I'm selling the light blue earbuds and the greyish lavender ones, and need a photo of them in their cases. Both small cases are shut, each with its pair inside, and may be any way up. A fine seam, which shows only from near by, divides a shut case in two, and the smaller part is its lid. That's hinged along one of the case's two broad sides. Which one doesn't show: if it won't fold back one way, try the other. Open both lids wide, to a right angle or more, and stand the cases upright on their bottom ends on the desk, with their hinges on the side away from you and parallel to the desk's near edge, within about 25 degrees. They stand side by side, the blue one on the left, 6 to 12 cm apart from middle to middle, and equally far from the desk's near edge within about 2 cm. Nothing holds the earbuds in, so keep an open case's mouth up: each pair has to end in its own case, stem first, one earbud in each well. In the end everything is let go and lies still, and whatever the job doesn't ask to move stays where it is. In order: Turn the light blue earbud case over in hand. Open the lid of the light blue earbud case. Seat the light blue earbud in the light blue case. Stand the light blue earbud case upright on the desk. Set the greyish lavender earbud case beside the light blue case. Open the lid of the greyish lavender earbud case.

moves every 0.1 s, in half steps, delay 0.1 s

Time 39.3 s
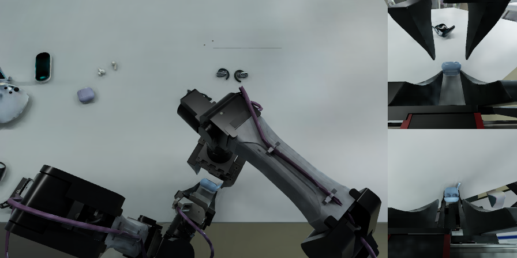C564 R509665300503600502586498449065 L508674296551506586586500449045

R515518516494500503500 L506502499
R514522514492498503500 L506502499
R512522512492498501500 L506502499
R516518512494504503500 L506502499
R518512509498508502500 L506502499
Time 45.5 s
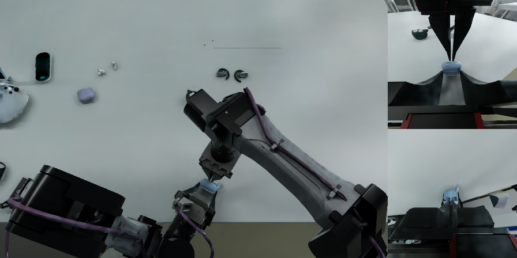C564 R510667300501600500584499446004 L508674296551506586586500449045

R480502479496494503500 L506502499
R478504477496494503500 L506502499
R475506474494494503500 L506502499
R473506470494492503500 L506502499
R468506467493492505500 L506502499
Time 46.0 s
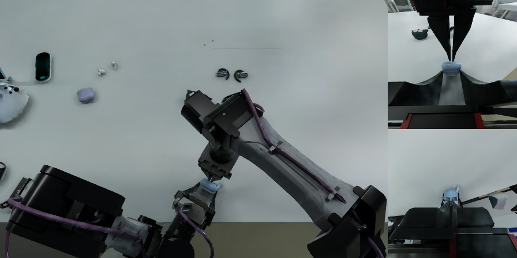C564 R510667300503600503585499448004 L508674296551506586586500449045

R470506466493492505500 L506502499
R470506466491494508500 L506502499
R470506464489494508500 L506502499
R472506464489494506500 L506502499
R472508464489494506500 L506502499
R470506464489494508500 L506502499
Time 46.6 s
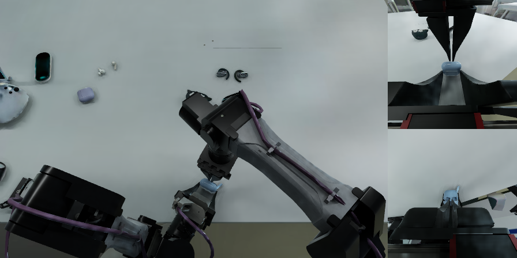C564 R510667300504600504586498449004 L508674296551506586586500449045

R470506466489496508500 L506502499
R472508466487496508500 L506502499
R472508466487496508500 L506502499
R472506466487496508500 L506502499
R474508464487496508500 L506502499
R472506466489496508500 L506502499
R474508464487496508500 L506502499
R474508464487496508500 L506502499
R474508464487496508500 L506502499
R500500500500500500500 L506502499
L506502499
L506502499
L506502499
R507502503495506505500 L506502499
R515506508489512508500 L506502499
R515506508491510506500 L506502499
R520510509489512508500 L506502499
R524514512489514506500 L506502499
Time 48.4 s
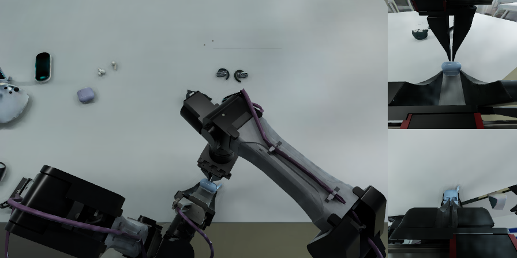C564 R510667300503600503586499448004 L508674296550505586586500449045

R524512510489512506500 L506502499
R517510505492510503500 L506502499
R515516506494508501500 L506502499
R511512502496506501500 L506502499
R508508499496506501500 L506502499
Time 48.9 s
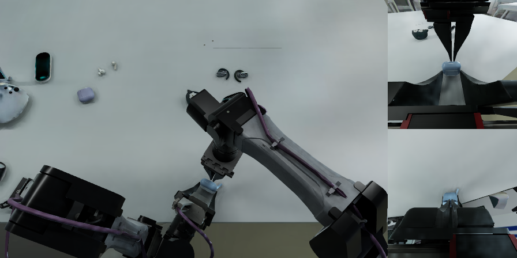C564 R511669301501600499584499446004 L508674296550505586586500449045

R503506495 L506502499
R503504495 L506502499
R503502495 L506502499
R503502495 L506502499
R503502495 L506502499
R503502495 L506502499
R503502495 L506502499
R503502495 L506502499
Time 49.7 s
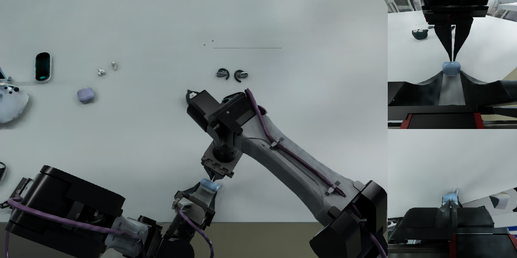C564 R511670301501600500583499445004 L508674296550505586586500449045

R503500495 L506502499
R501496496 L506502499
R499494496 L506502499
R500492498 L506502499
R500494498 L506502499
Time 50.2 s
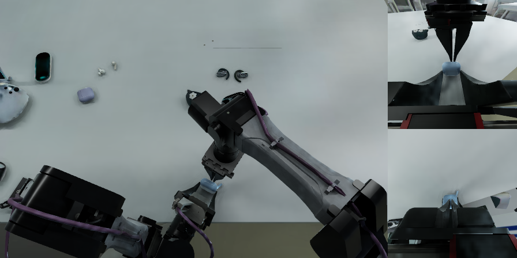C564 R512671301501600499582498443004 L508674296550505586586500449045

R498494498 L506502499
R500494498 L506502499
R500480502500498502540 L506502499
R503468506500498502540 L506502499
R492452501512492496540 L506502501
R477444508526486496540 L506502501
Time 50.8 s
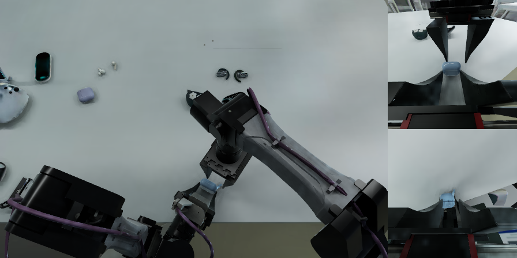C564 R513669299502600495582496443046 L507674296550505586586500450045

R482460513527486494536 L506502501
R488458514529490491517 L506492501
R497448521531494491500 L506484501
R503450530529498493500 L506476501
R504456534528500495500 L506470501
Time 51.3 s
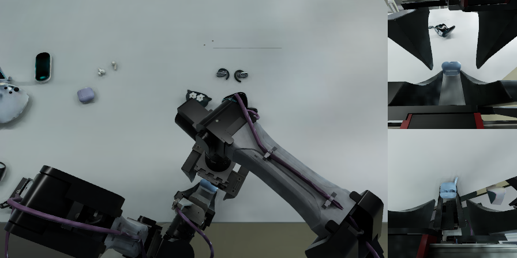C564 R508665293503600498586496450086 L507674296550506586586500449045

R508466539524502496500 L508466501
R512472539523502494500 L508462501
R510474539522502496500 L508456501497500494490
R510476539522502496500 L510452500497500492490
R509478533520502497500 L512452500496500488490
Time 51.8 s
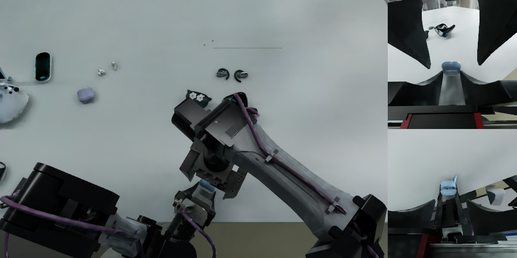C564 R507663294504600501587497451086 L507673296551507586586507449045

R510482527513502496500 L512454498495500485490
R507490519510502496500 L512456498495500485490
R504500512506502497500 L514456498496500487490
R506510501 L516456497496500487490
R506510497 L516454497494500487490
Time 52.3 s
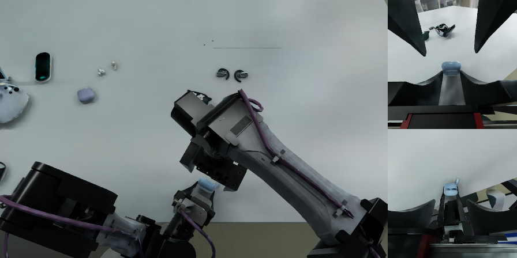C564 R508659298505599510587501450086 L506673296551507586586508449045

R505510495 L516456497494500487490
R501510496 L514464498493500485490
R501510496 L510482500496498488490
R503510495 L508494501497498494490
R501510496 L506496501
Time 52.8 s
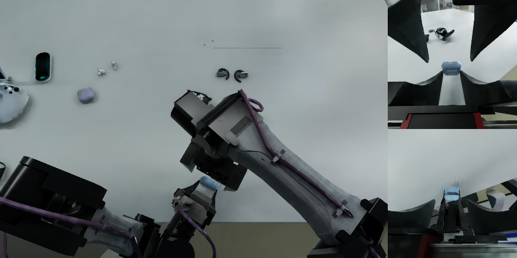C564 R508659298505599510587501450086 L507668296551506586586503448045

R501508496 L506496499
R500506498 L508492499499500494490
R500506498 L506494499
R500506498
R500506498
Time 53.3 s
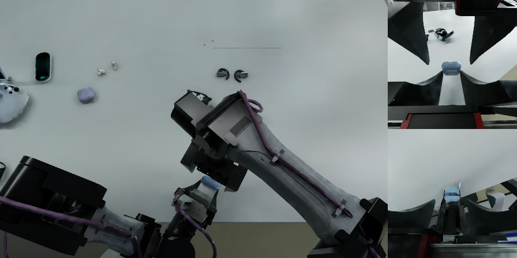C564 R508660297506599510587500450086 L508667296551506586586499449045

hold
hold
hold
L500504500
L500504500
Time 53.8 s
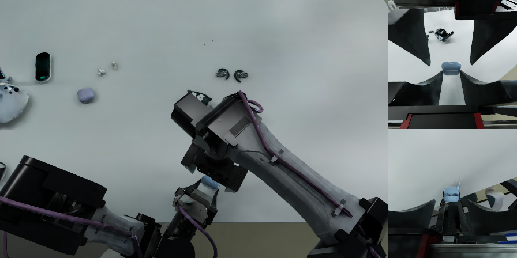C564 R508660297506599509587499450086 L508667296551506586586501449045

L498506500
L500506500
L498506500
L498506500
R509500517506500497478 L498506500
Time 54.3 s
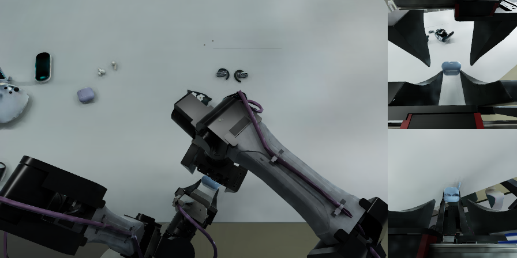C564 R508660297506599509587499450086 L508667296551506586586501449045

R518500536513500492478 L498506500
R531502544511504492487
R545506551507506495500
R553514542498510498500 L521506505500512500490
R553516530492512501500 L544510507500526502490
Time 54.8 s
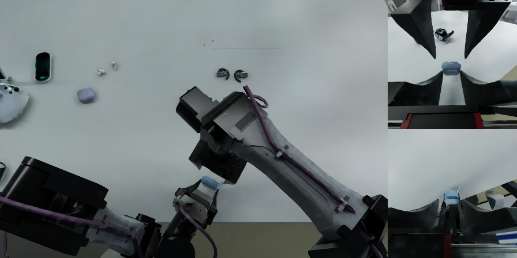C564 R511659302507599512585500447064 L509667296552505586586500448045

R549518512487514504500 L557522511504536510490
R541508503485514510500 L562528508507542515490
R543498503488518512500 L555530499504538513490
R547486504492520513500 L543526491502532510490
R544476507498520514500 L534520486499524506490
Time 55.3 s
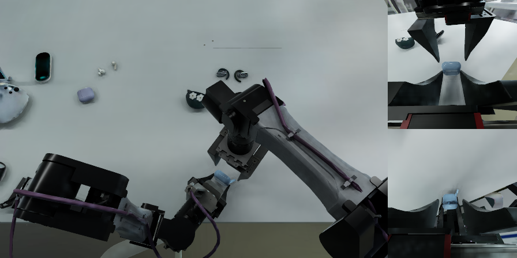C564 R522667305507600500578494438064 L517672300564507576576502436045

R527470506502514512500 L524512488498518502490
R520476501502512510500 L517512491500512500490
R516484499501510508500 L511514492500508502490
R518488499501512508500 L507518493501506504490
R516486501501510506500 L503518493501506504490
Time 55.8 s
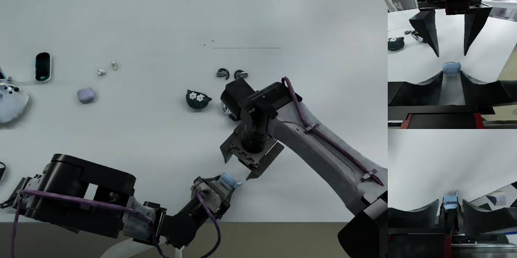C564 R527668306503600497573496431064 L520674299570507571572500430045

R510484500503508506500 L501518494501504506490
R502484498505504505500 L499518496501504506490
R499488496505502505500 L499518494501504506490
R499488496505502503500 L499518494501504506490
R499482496505502503500 L499518494501504506490
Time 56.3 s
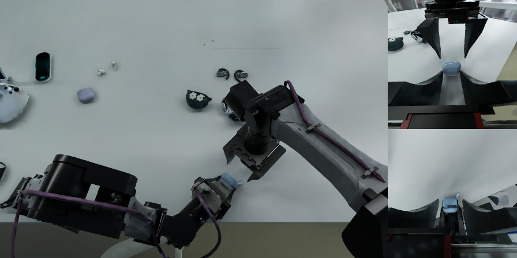C564 R529671306502600495570495429064 L521674299570507571572500430045

R500478498507502503500 L499518496501504506490
R500476498507500505500 L497516496501504506490
R500476500507500505500 L497516496501504506490
R500472500507500503500 L497516496501504506490
R500472500507500503500 L497516496501504506490
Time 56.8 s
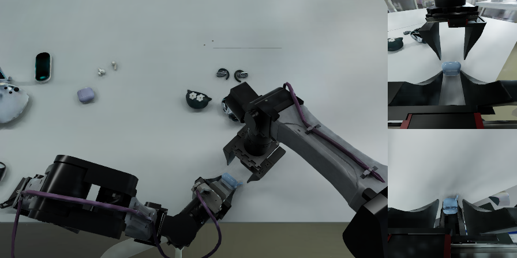C564 R529672306501600495570496428064 L521674299570506571571500430045

R500476500 L497516496501504506490
R502486500 L497516496501504506490
L497516496501504506490
R502506500 L497516496501504506490
R500506500 L497516496501504506490
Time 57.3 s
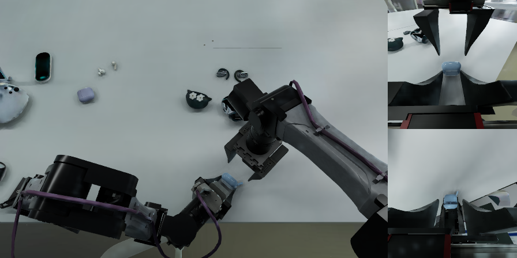C564 R529668306500600498570499428064 L521674299570506571571500430045

R500504500 L497516496501504506490
R500504500 L497516496501504506490
R502504500 L497516496501504506490
R502504500 L497516496501504506490
R502504500 L497516496501504506490
L497516496501504506490
L497516496501504506490
R497506496500506500460 L497516496501504506490
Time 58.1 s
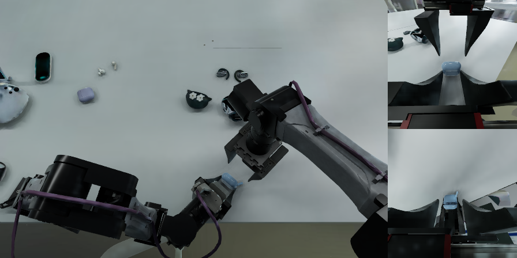C564 R529668306500600498570499428064 L521674299570506571571500430045

R493510493500510500460 L497516496501504506490
R495506493498510500460 L497516496501504506490
R490498491500508500481 L497516496501504506490
R486496490500508502490 L497516496501504506490
R486496488 L497516496501504506490
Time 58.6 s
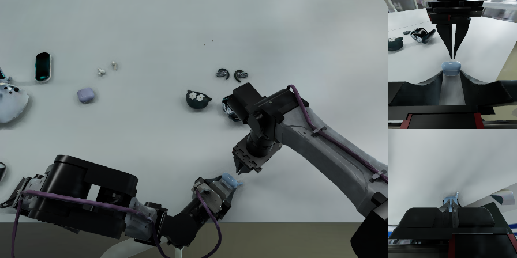C564 R529671305500600497566498425004 L521674299570506571571500430045

R482492489502500502500 L497516496501504506490
R480486487 L497516496501504506490
R480484489 L497516496501504506490
R487484492 L497516496501504506490
R491486495 L497516496501504506490
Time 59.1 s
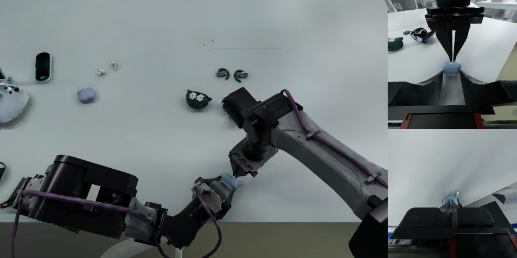C564 R527672303501600497565497424003 L521674299570506571571500430045

R493486497 L497516496501504506490
R493486497 L497516496501504506490
R493486497 L497516496501504506490
R493488497 L497516496501504506490
R493492497 L497516496501504506490
L497516496501504506490
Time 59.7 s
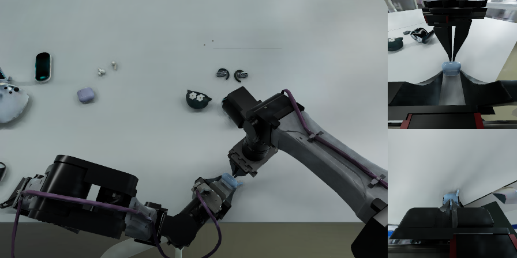C564 R526670303500600498565499424003 L521674299570506571571500430045

L497516496501504506490
L497516496501504506490
L497516496501504506490
L497516496501504506490
L497516496501504506490
R495500497500498500500 L497516496501504506490
R489498492500496500500 L497516496501504506490
R486494488500494500500 L497516496501504506490
R481490485500492500500 L497516496501504506490
R480488487500492500500 L497516496501504506490
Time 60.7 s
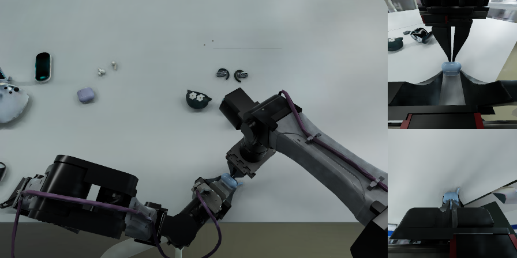C564 R524670302500600498566499425003 L521674299570506571571500430045

R480484489500494502500 L497516496501504506490
R479484493502494502500 L497514496501504506490
R479486495503494504500 L497516496501504506490
R479488497503494504500 L497516496501504506490
R479490497503494504500 L497516496501504506490
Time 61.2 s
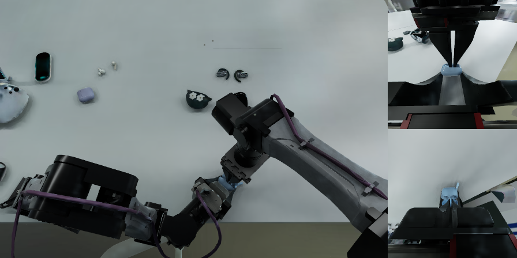C564 R522669298501600497569497428003 L521674299570506571571500430045

R479490497503494504500 L497516496501504506490
R479490495503494504500 L497516496501504506490
R481490497503494504500 L497514496501504506490
R482490499503496504500 L497516496501504506490
R484490501503496504500 L497516496501504506490
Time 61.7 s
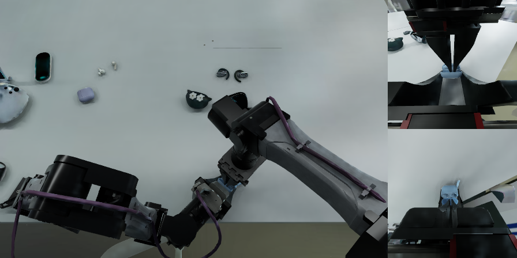C564 R520669297501600497570497429003 L521674299570506571571500430045

R484490501 L497516496501504506490
R484490501 L497516496501504506490
R484490501 L497516496501504506490
R486492500 L497516496501504506490
R488494498 L497516496501504506490
R491498495 L497516496501504506490
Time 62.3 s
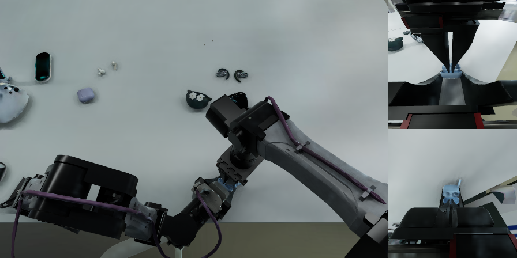C564 R519668298501600499571499430003 L521674299570506571571500430045

R493498495 L497516496501504506490
R493500495 L497516496501504506490
R493500495 L497516496501504506490
R493500495 L497516496501504506490
R495502495 L497516496501504506490
R495502495 L497516496501504506490
R495502495 L497516496501504506490
R495502495 L497516496501504506490
R495502495 L497516496501504506490
R495502495 L497516496501504506490
R495502495 L497516496501504506490
R497484496498500502522 L497516496501504506490
R498468498498500502522 L497516496501504506490
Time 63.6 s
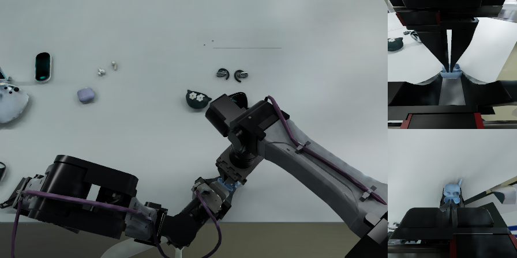C564 R519668298501600500571500430007 L521674299570506571571500430045

R504458497498496500514 L497516496501504506490
R518462513505496495500 L496516499501502506490
R552476536517486483500 L496514499501502506490
R576488546526476475500 L498514498501502506490
R594492552534468470500 L498514498
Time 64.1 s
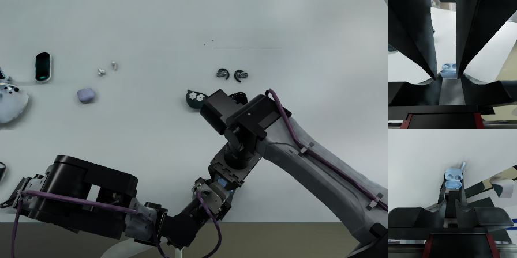C564 R514660293495600495577501436025 L521674298570506571571500430045

R606488552538464470500 L498512498
R612486553542464469500 L498500498
R616486550541462467500 L498486498501504504490
R622490551541464465500 L497486505499520506490
R626490550539464465500 L496486513497536507490
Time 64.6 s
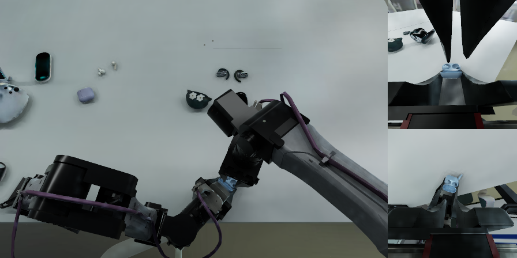C564 R521657296497599512591508460025 L521674299571507570570501429045

R608498543541466467500 L495486517495548507490
R591502536543468467500 L493488519495552509490
R577508526542470469500 L491488518499554508490
R572510521542472469500 L488488516501554506490
R565510516542472471500 L488488512503556504490
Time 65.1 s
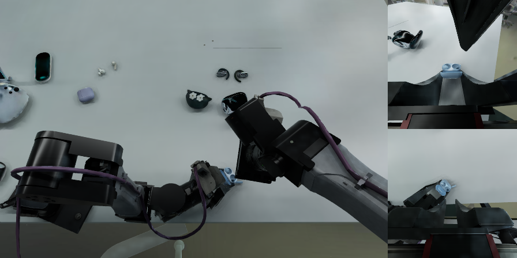C564 R528657299493594534599511488025 L521673303588513546546500411045

R563508514542472473500 L485488510502556502490
R563508514543474475500 L483488509502556500490
R563510514541476477500 L481488507502558500490
R563512512541476479500 L479488506502558500490
R563514512539478479500 L476488504502558498490
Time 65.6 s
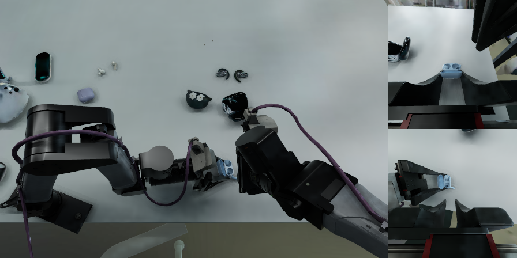C564 R527657298480582553598512518025 L520673308598514513513499401045

R560516508538478482500 L476486502503556495490
R556516507536476486500 L476486504503556491490
R553520503533476491500 L480486503500556490490
R551522504531476493500 L483486505500558490490
R544528507532478495500 L488486498503542491490
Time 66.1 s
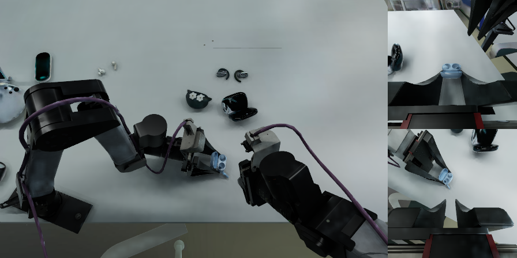C564 R527657297461566565589509545025 L516673311597511478479497402045

R541536514532482497500 L491484493503524493490
R533548517531484501500 L497486492503512495490
R528556520527486504500 L501486494503506495490
R523570518523486504500 L502484498503502495490
R527586516516488501500 L502486502
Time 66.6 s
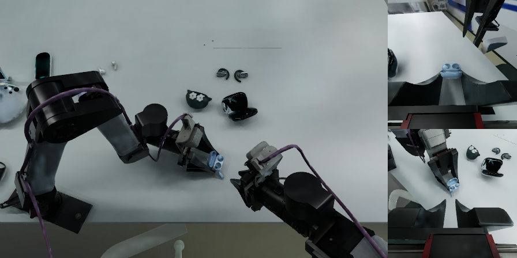C564 R521657298437539567574505567025 L514673311593510465465497406045

R536580510507498495500 L502486502
R536570512503502495500 L504486501
R535556519506504501500 L502486502
R538558522506506501500 L503486504
R543564517500508498500 L503488504
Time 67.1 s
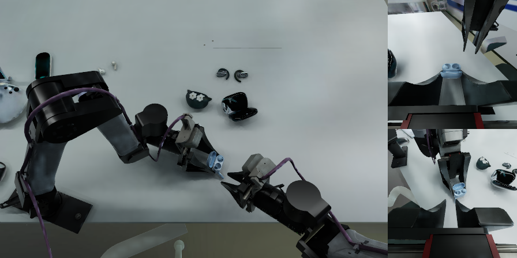C564 R516662299424525560562501578025 L514673311593510465465497406045

R544558519500508500500 L503488504
R542552523500510502500 L503488504
R543554525500510502500 L503488504
R543554525498510502500 L503488504
R547546525496514499500 L503488504
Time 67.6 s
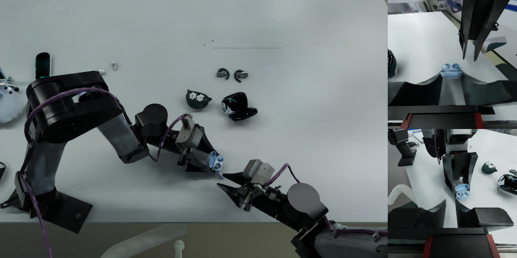C564 R514666299417515554554500584025 L514673311593510465465498406045

R549540524493518495500 L502492502
R547528527495522495500 L502496502
R548526531495524495500
R550526532495526495500
R550526532495526495500
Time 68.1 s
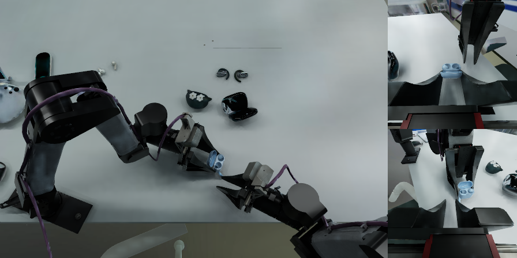C564 R514669298415515550551501586025 L515672311593509465465498406045

R543524527495524495500
R532520519495518497500
R520512513498514498500
R513506508500510498500
R507504505
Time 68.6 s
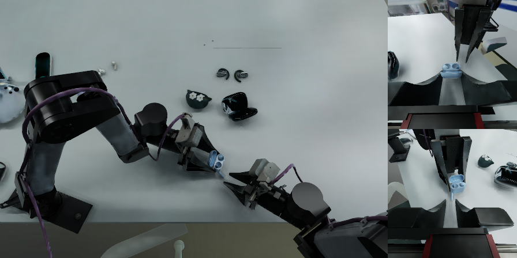C564 R519672301420517557558501581025 L515672311593509465465498406045

hold
hold
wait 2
R494504501
R488510502
R485514505
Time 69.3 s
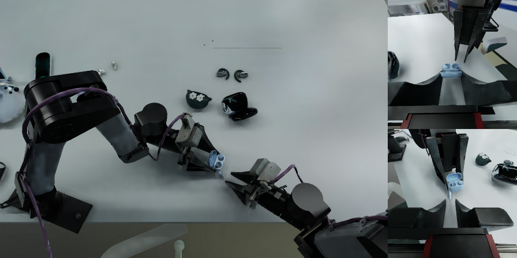C564 R520673302422518559560501580025 L515672311593509465465499406045

R482510511
R482498513
R478494514
R476494514
R476494512
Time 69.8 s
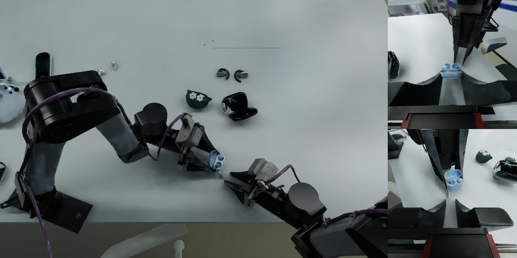C564 R520675303422518560561501579025 L515672311593509465465499406045

R473494510
R473494510
R475492510
R479494507
R480494503
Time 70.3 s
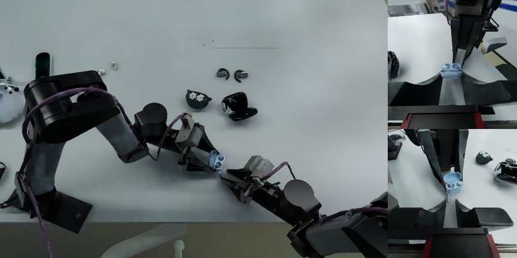C564 R518675305422518560561501579025 L515672311593509465465499406045

R482494503
R482494503
R482494503
R486494502
R492494501
